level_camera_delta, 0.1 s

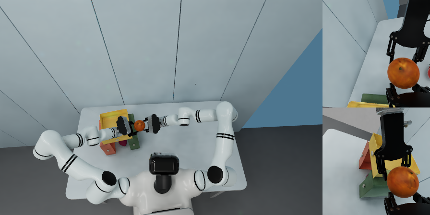R -104 1067 526, -64 73 23, -9 -36 93, 49. L -171 1077 512, 46 74 48, 34 36 -87, 47. Camera 1371, -1 85 52, 100 1 0

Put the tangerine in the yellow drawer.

R467502510500502501498 L472491509503500499499
